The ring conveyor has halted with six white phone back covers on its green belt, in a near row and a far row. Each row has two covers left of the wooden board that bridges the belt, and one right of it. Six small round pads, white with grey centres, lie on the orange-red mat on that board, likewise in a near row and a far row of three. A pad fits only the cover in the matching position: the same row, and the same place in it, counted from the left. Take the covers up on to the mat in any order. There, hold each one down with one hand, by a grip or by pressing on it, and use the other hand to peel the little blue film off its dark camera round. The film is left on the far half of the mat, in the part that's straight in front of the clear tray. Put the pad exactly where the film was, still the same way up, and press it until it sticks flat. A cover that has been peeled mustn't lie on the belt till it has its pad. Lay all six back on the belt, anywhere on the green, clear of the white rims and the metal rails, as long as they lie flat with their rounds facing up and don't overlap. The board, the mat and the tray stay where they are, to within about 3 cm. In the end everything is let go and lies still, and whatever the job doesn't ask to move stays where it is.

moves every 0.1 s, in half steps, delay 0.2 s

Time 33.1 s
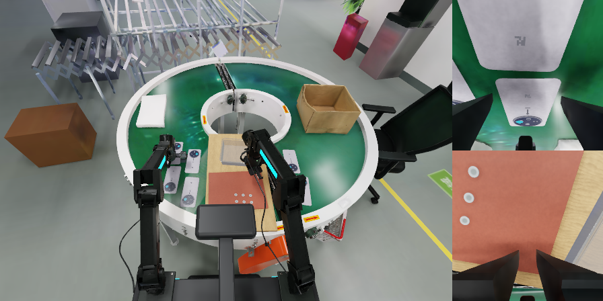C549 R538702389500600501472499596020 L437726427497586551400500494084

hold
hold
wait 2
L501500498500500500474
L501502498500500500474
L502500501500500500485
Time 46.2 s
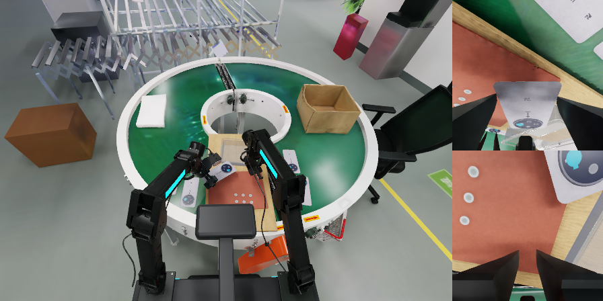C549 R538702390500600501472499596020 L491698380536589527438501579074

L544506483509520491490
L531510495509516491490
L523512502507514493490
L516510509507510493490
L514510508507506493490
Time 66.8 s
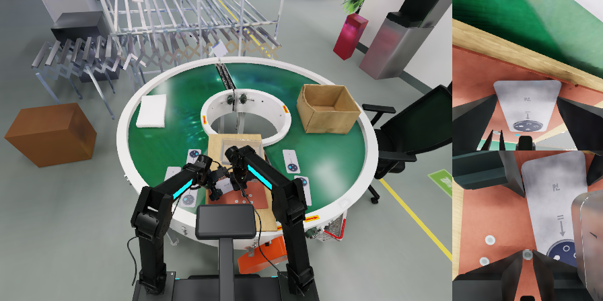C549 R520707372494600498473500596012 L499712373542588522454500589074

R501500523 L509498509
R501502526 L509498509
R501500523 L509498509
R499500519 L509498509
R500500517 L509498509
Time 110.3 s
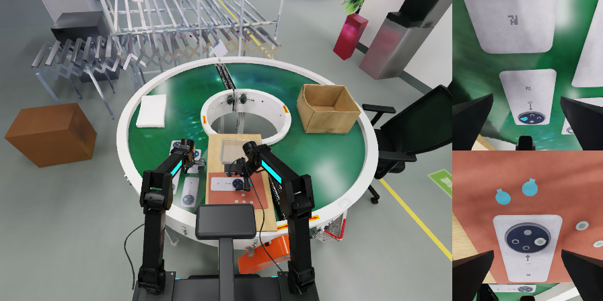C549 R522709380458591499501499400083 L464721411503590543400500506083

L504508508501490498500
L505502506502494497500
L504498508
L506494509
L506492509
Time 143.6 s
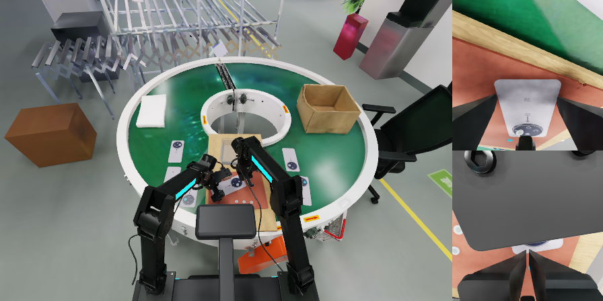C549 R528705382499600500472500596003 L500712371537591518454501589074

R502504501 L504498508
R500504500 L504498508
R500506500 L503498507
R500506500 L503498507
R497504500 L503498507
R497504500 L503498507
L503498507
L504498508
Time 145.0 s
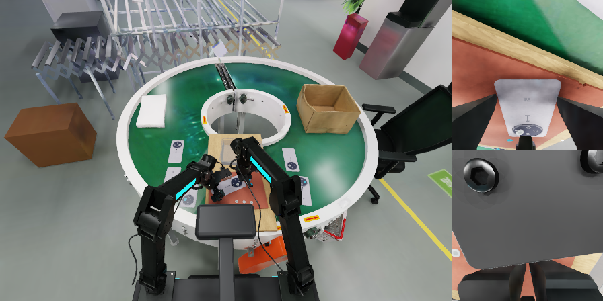C549 R527706381499600499471501596003 L500712371537591518454501589074

R488512496 L503498507
R488508496 L503498507
R493504500 L503498507
R497506500 L504496508
R499508502 L504496508
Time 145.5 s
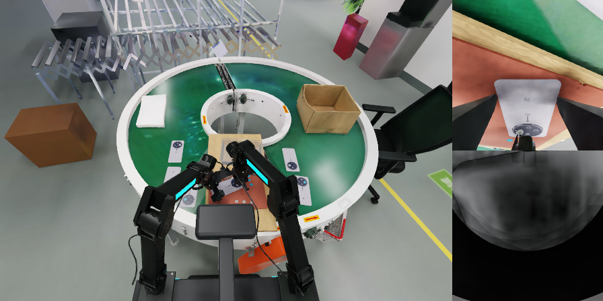C549 R523709379500600499471501596003 L500712371537591518454501589074

R499512502 L503498507
R500510503 L503498507
R499508504 L503498507
R499508504 L503498507
R500508503 L503498507
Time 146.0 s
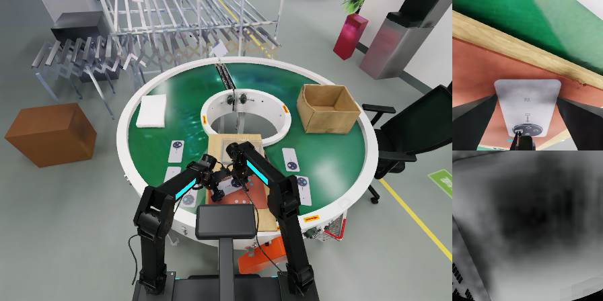C549 R523710379499600499472501596003 L500712371537591518454501589074

R499508504 L503498507
R499508504 L503498507
R499508504 L503498507
R500508503 L504496508
R499506504 L504496508
R499506504 L503498507
R503488502501500498540 L503498507
R506470505501498498540 L503498507
R537472507501488498540 L503484507
R567480506501476496540 L504470508
R585484509501472496535 L502460504
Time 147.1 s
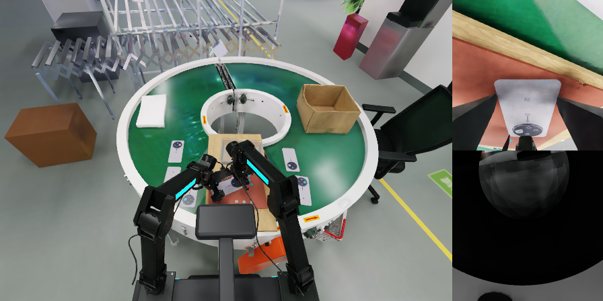C549 R523708379499600500470500595042 L500712371537591518454501589074

R582486512502470497519 L493444513503488500490
R578490512504468498506 L485432521503478500490
R578492512504466498500 L477426528503470500490
R550492509504476498500 L482450519503480500490
R550494509504478498500 L474464526502480501490
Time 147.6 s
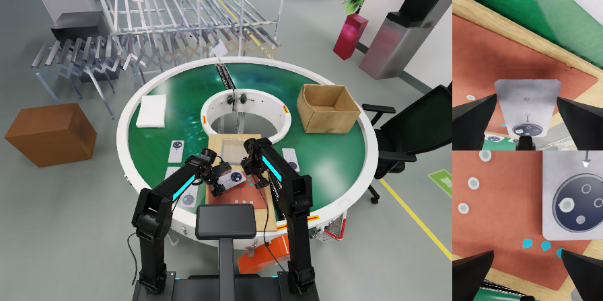C549 R542707381500600499451501587083 L500703374535591521447501585074

R562496510504474498500 L464466540502474501490
R577496513504470498500 L454464553503468500490
R553494511506478499500 L470476535503478500490
R550494509504476498500 L470484535502480501490
R558496512504472498500 L465486546502476501490
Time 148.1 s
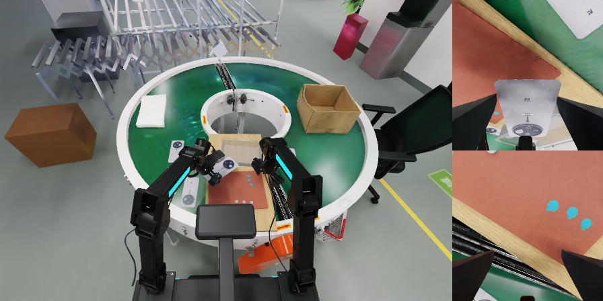C549 R556707383500600499437501577083 L493695382531591528432501574074

R577498513504470498500 L451486558503470500490
R553498511504480498500 L465486539503480500490
R549502508504478498500 L469492537502480501490
R556504511504472498500 L463496545502476501490
R577506513504470498500 L450502555503470502490
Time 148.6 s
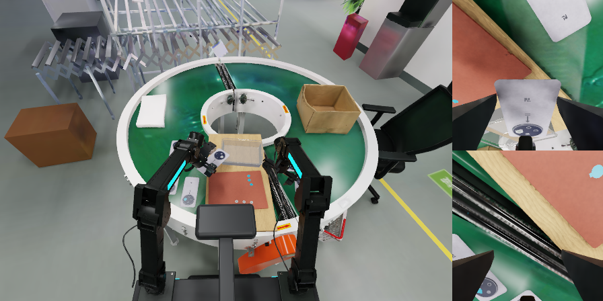C549 R570708385501600500424500565083 L486694391526591532421501561074

R553504511503480500500 L463498538503478502490
R548504512503478500500 L469502537504478501490
R556508515504472501500 L466506547506476499490
R573512515506470499500 L454512558504470501490
R551506512504478498500 L465504542504478501490
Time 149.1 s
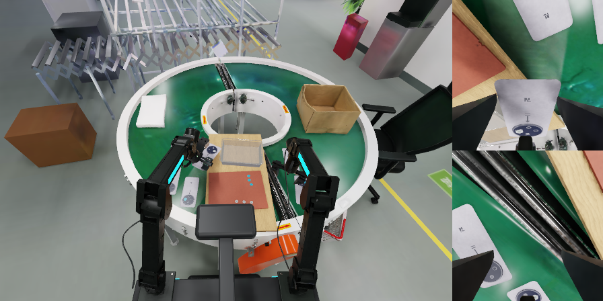C549 R583710386501600501413500550083 L478697401520591535411502546074

R544506514504476498500 L473506535504480501490
R553512516503472500500 L471514541504478501490
R573520515503470500500 L463524548506472502490
R552512510504480501500 L471514533506480502490
R533524512506478499500 L479510529506482502490
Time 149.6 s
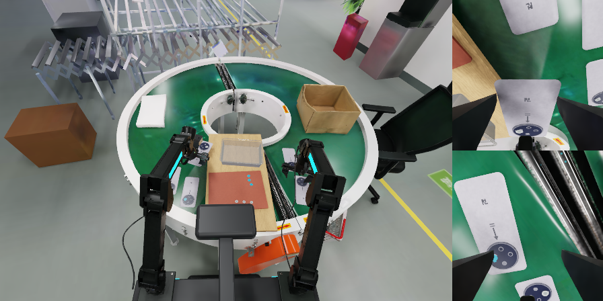C549 R598714388501600502405500533083 L471704410514592538405502530074

R532542513506474499500 L481516530506480502490
R539554514503474500500 L476524530504478501490
R529532508503484500500 L476530527504476501490
R510506510504492501500 L479530526506476502490
R500494510504496501500 L485530521506478502490
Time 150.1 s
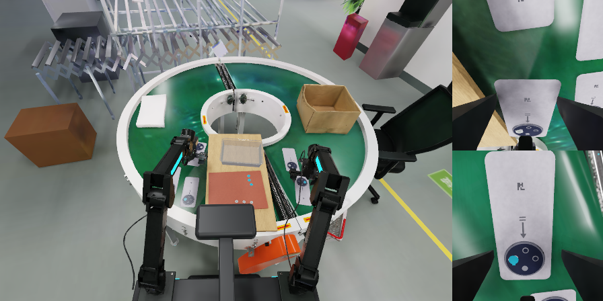C549 R608724388501600502401500517083 L467712414508592539401502515074

R499492509 L490528517506480502490
R498494506 L494510515506486502490
R496496505 L496506512508492503490
R498496503 L496506512508496503490
R498498503 L495502511506498502490
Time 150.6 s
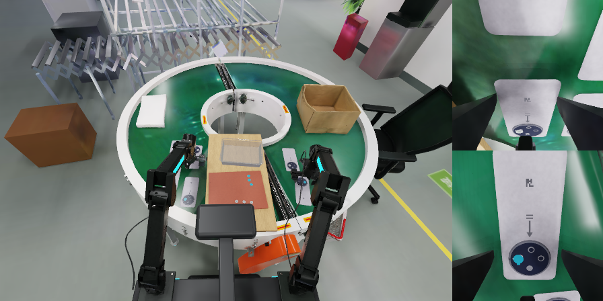C549 R609724389501600503401500515083 L465721416503592539400502502074

L495498514506498502490
L496502512506498502490
L495502511506498502490
L495502511506498502490
L496502512506498502490
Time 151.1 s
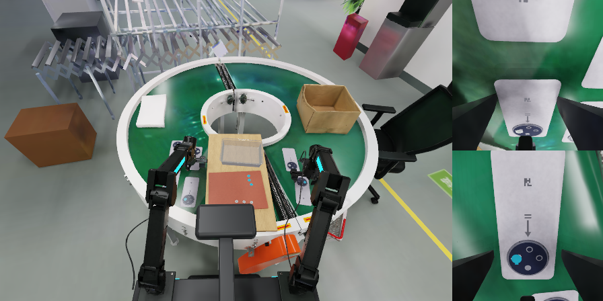C549 R609724389500600503401500514083 L465725416502592540400502501074

L495498511506498502490
L496496509
L496498509
L497498508
L495496506
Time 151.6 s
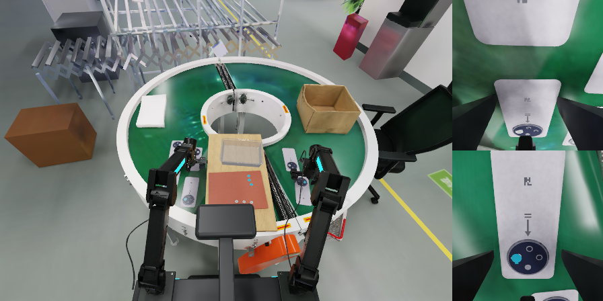C549 R609724389500600503401500514083 L465727417502591541400502501074

L496496505
L496496505
L496496505
L496496505
L496496505
L496496505
L498496503
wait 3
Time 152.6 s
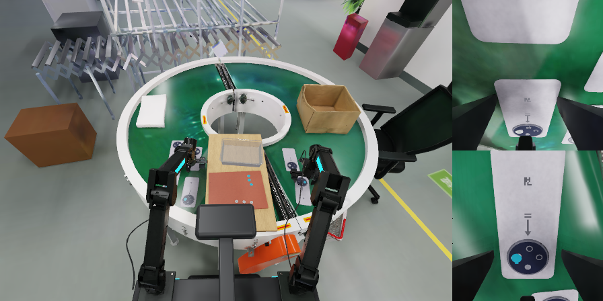C549 R609724390500600503401500514083 L464727417501591542400501501074

R500506500
R500512500
R500516500
R500518497
R498520496
R499518494
R499514494
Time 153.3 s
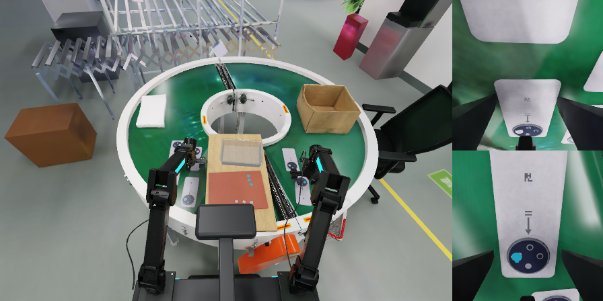C549 R609725390501600505401500514083 L464727417501591542400501501074

R498512496
R499512494
R499510494
R498508496
R500504497
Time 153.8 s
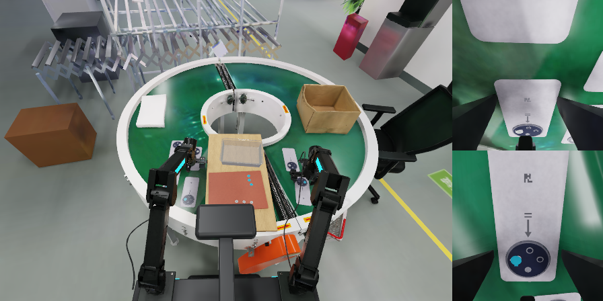C549 R609726390501600504401500514083 L464727417501591542400501501074

hold
hold
R500502497500500500475 L500500500500500500514
R501502498500500500475 L500500500500500500510
R501502498500500500486 L500500500500500500508
R501502498500500500486
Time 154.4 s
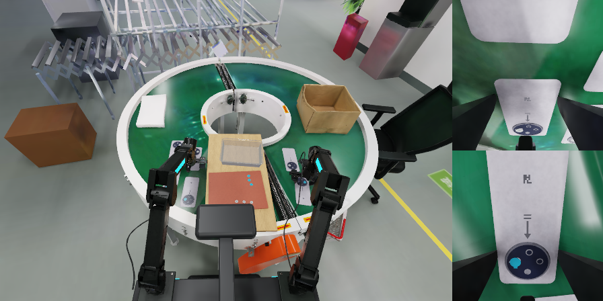C549 R609727390500600504401499514074 L464727418501591542400501501078

R501482498500500500486
R500464500
R487440498500508500490
R474424499501516498490
R468418499501522498490
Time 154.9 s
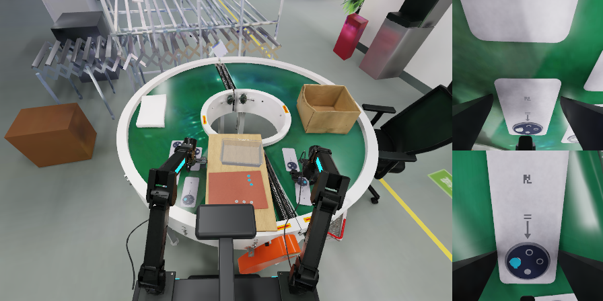C549 R608726389500600503401499514074 L464726418501591542400501501083

R455432497503522500490
R444444492501524498490
R439448493501524498490
R462464495501518498490
R461470492501518498490
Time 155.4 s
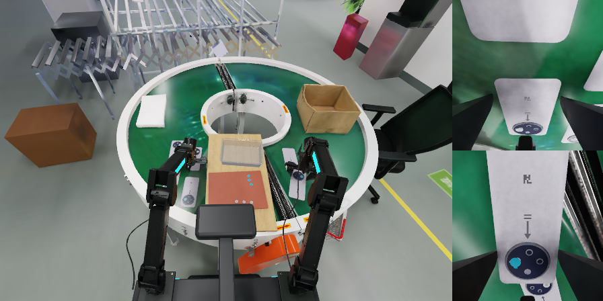C549 R599711389500600504404499528074 L464726418501591542400501501083

R451468489500522497490
R433462491501524498490
R455470495501516498490
R460476494501518498490
R451474492502522497490
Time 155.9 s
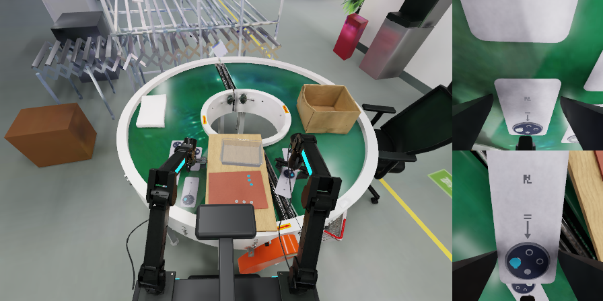C549 R583705388501600503409499542074 L464726418501591542400501501083

R431468493502524497490
R455476495502516497490
R460478494502518497490
R452476495502522497490
R431474493502524497490
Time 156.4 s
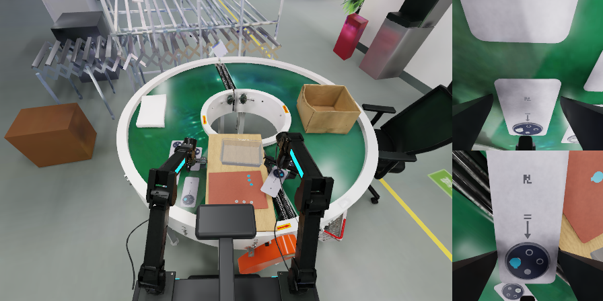C549 R570702387501600502416500554074 L464727418501591542400501501083

R455480495504516498490
R460484494502518497490
R450484494502522497490
R431482493502524497490
R455490495501518498490
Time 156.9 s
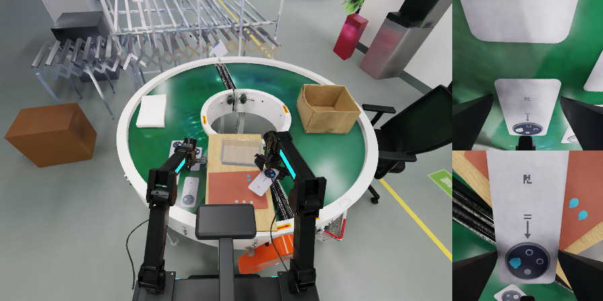C549 R557699385502600503424500565074 L464727418501591542400501501083

R462492495500520497490 L500488500
R450492494501522498490 L500474500500504500500
R433492491502522497490 L500466500
R428496490501522498490 L511452488504518498500
R434500492501526496490 L521444474506532495500
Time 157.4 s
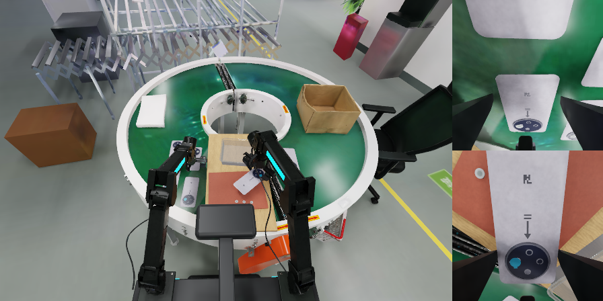C549 R544698384503600503433500574074 L464725417501591542400501501083

R460498494501520496490 L521456478506528495500
R466500493501518496490 L527462473508530496500
R464502496501518496490 L536468460508536496500
R474502499501514496490 L534470470508530496500
R475506494501512496490 L539470469511530495500
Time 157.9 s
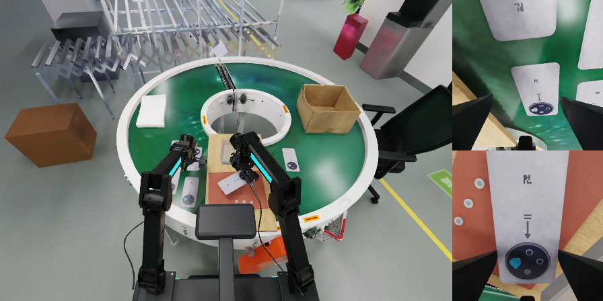C549 R527699383503600503446500584074 L467714411511589544402503520083

R476508495502514497490 L543474454511534495500
R486508499502512497490 L539478466509530494500
R490512500502508497490 L541476468510532493500
R493518503502510497490 L544480453509536494500
R498514503502508497490 L540482462509530494500
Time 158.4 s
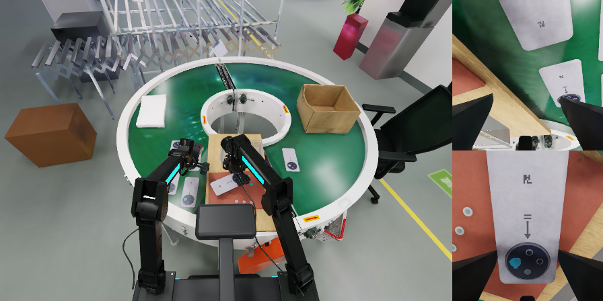C549 R520702381504600501452501588074 L474708402523587545408504539083

R502514501 L541482463511530495500
R506514502 L544484453511534495500
R505508504 L541486460509530494500
R505504506 L542486462510532493500
R506506505 L545490451510536493500
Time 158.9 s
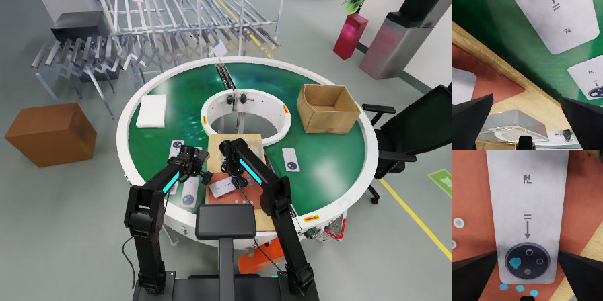C549 R519708381505600500456502590074 L483705389536583542421504561083

R506502502 L541490460507530493500
R506498505 L538492464509528494500
R506496505 L538496461509528494500
R506496505 L539494459509528494500
R506494505 L527492475506520495500
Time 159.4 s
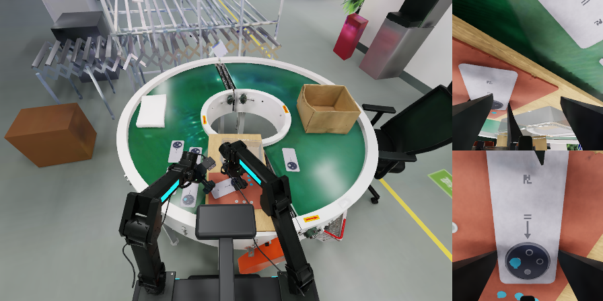C549 R519712381505600501456502590074 L490704379547580537436503576083

R506494505 L522500484506518495500
R506496505 L519510484506516495500
R506498505 L519510484505514496500
R506498505 L518504488505514496500
R506498505 L519502491504512495500
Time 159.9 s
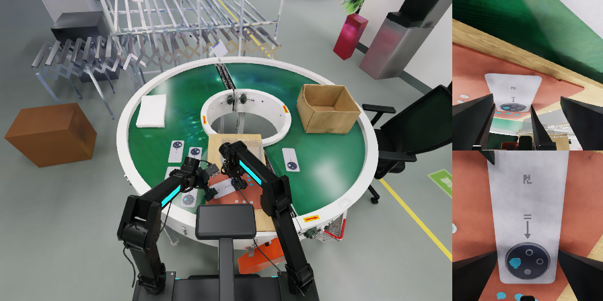C549 R519712381504600501456501590074 L494706373553578533446502584083

R505500504 L517504490504512495500
R505500504 L515506489504512495500
R506502505 L515508489504510495500
R505502504 L513504492504508495500
R505500504 L511500495502506497500
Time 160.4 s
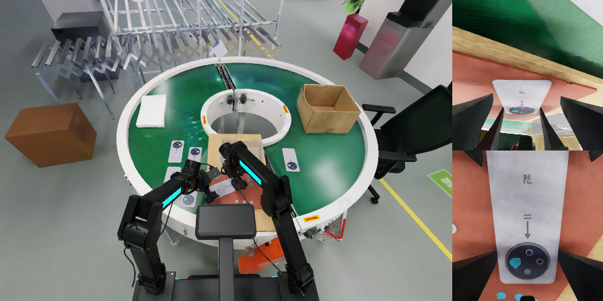C549 R519712381504600501456501590074 L496708371556577531451500587083

R505500504 L508496499502506497500
R505500504 L508496499
R505500504 L508496499
R503500502 L508498499
L506498499
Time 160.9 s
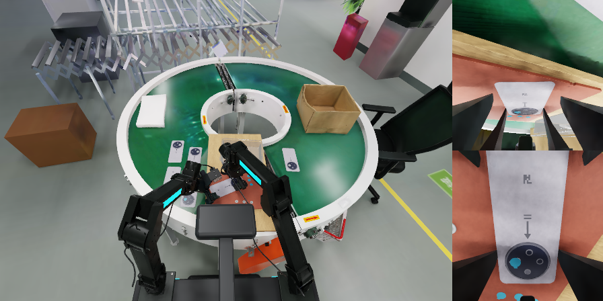C549 R519712381505600502456500590074 L497709370557577530453499588083

hold
hold
hold
hold
R502500501500500500514 L500506497
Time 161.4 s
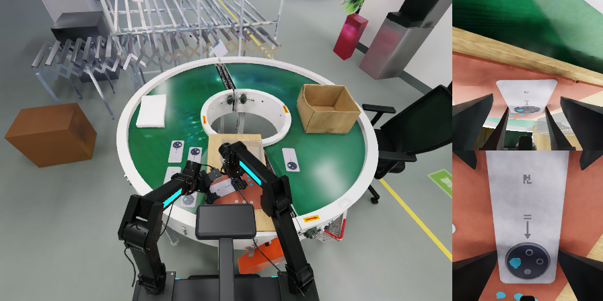C549 R519712381505600502456500590074 L497708370558576530455500589083

R500502497499500502511 L500514497
R495492494496500505508 L498516499
R493482493496498505500 L498512499500498500500
R493482493496498505500 L500506500
R497488488494500508500
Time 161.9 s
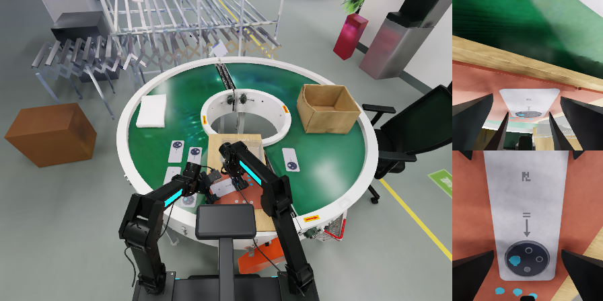C549 R520711382507600504457499590083 L497711370558576529455500589083

R501490486493502510500 L499502502
R503488485495502511500 L497504500
R502486484496502512500 L497504500
R501486486496500512500
R498486489497500510500 L499502502
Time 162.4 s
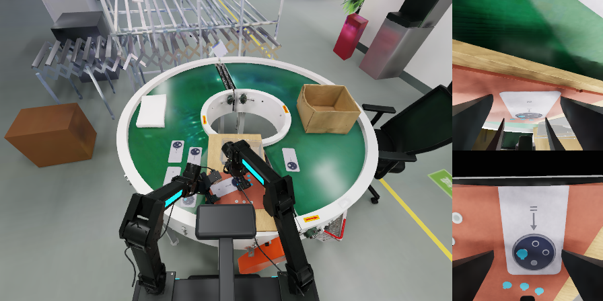C549 R522710381505600501459501591083 L497712370558576530455500589083

R494490491497498508500
R490492493497498508500
R490494493497498508500
R489494495500498507500
R489494495498498506500
